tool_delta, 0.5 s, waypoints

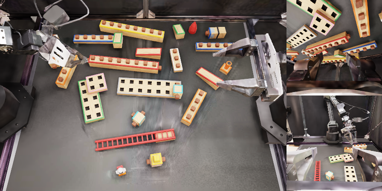R 170 429 260, -100 5 2, 2 0 100, 68. L -204 595 407, 48 81 34, -74 16 65, 54. Camera 729, 0 91 41, 100 0 0

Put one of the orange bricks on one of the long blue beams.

R500500500 L562562520469558459499
